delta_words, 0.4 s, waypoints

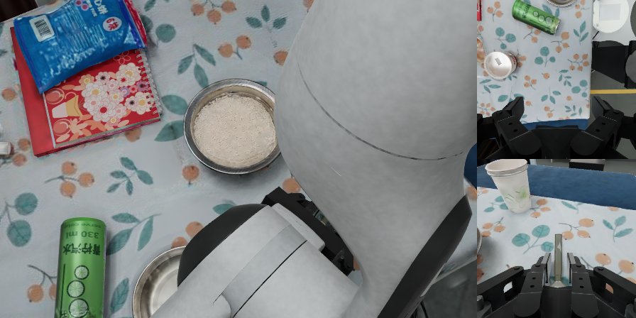R 121 756 243, 55 57 61, 74 1 -68, 21. L -301 485 40, 1 100 -4, 43 -4 -90, 85. Camera 782, 1 92 38, 100 -1 0

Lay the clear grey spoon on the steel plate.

R right 1 down 6 tipnear 1 cw 1 tipleft 1 close 2
